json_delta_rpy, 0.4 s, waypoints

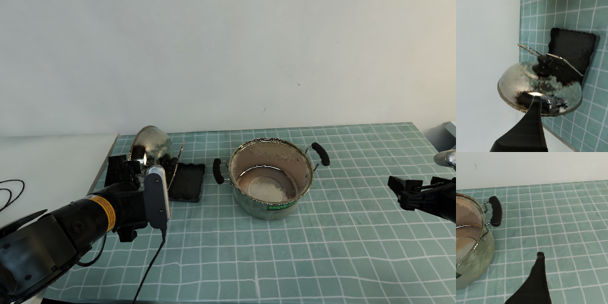R 227 -316 224, 82 -7 -58, -8 -100 1, 70. L 238 212 230, 74 -5 -67, -67 -3 -74, 69. Camera 16 30 573, 67 3 -75, -1 -100 -5

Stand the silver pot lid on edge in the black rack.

{"right": {"position": {"x": 0.1, "y": 0.3, "z": 0.0}}, "left": {"position": {"x": 1.0, "y": -1.0, "z": 2.0}, "rotation": {"roll": 0.0, "pitch": -0.5, "yaw": -0.5}, "grip": 0.70}}
